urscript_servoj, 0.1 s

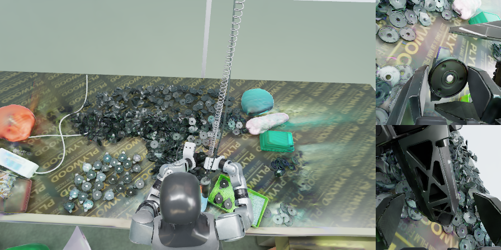R joints -33 -27 0 9 -15 -17 54, 354 -87 133, 57 75 -34, 73 -26 64, 78. L joints -53 5 -17 4 -61 55 25, 356 -86 129, 59 -65 -48, -46 -76 45, 42. Camera -143 1 1114, 57 -2 -82, -2 -100 1
servoj([-0.5679, -0.4686, -0.0073, 0.1616, -0.2539, -0.2967, 0.9371]) # right
rq_move(13) # right
servoj([-0.9170, 0.0883, -0.3021, 0.0683, -1.0699, 0.9563, 0.4443]) # left
rq_move(125) # left

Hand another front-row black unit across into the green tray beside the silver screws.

servoj([-0.6102, -0.4362, 0.0339, 0.2290, -0.2976, -0.3101, 0.9020]) # right
rq_move(255) # left
